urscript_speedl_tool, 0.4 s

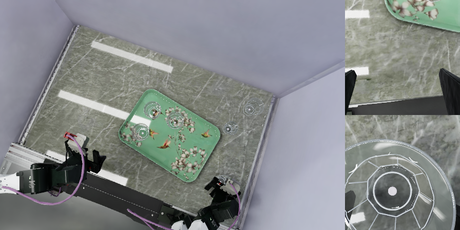R 233 1087 -146, 39 65 66, 86 0 -51, 79. L -313 906 -3, 37 71 59, 92 -20 -34, 86. Camera 1121, 0 99 17, 100 0 0

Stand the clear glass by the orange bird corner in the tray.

speedl(in_tool([0.080, -0.015, -0.056, 0.01, -0.02, 0.00]), a=5) # right
rq_move(144) # right
speedl(in_tool([0.000, 0.000, 0.000, 0.00, 0.00, 0.00]), a=5) # left
rq_move(0) # left
